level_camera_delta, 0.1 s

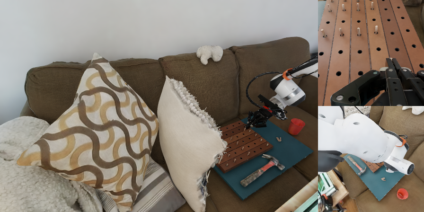R 550 766 845, -75 57 -32, -40 0 92, 4. Camera 880, 3 60 80, 100 -5 0

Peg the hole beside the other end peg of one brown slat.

R499504491500495500496
